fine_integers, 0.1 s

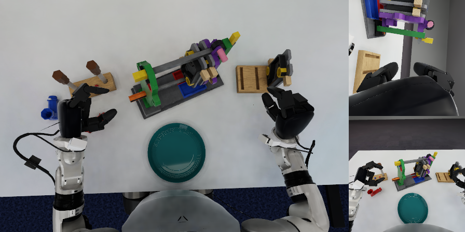R 321 -242 154, 90 39 -20, 19 8 98, 28, tips -13 62 125, -13 99 122, -48 41 56. L 296 163 188, 45 -84 -30, 75 16 65, 44, tips 11 50 125, 12 103 132, 47 35 55. Camera 155 15 692, 20 -1 -98, -3 -100 1
32145,-24165,15375,11065,16830,13709,2849,-1265,6214,12524,-1303,9924,12221,-4825,4090,5577,29615,16348,18836,14916,11513,-2322,4436,1101,5002,12505,1189,10305,13248,4699,3512,5500

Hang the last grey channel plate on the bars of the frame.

32283,-27737,14475,11614,16481,12739,3516,-1256,6268,12513,-1278,9837,12200,-4824,4090,5575,29632,16367,18836,14912,11526,-2313,4995,1078,5083,12499,1176,10248,13239,4699,3512,5498
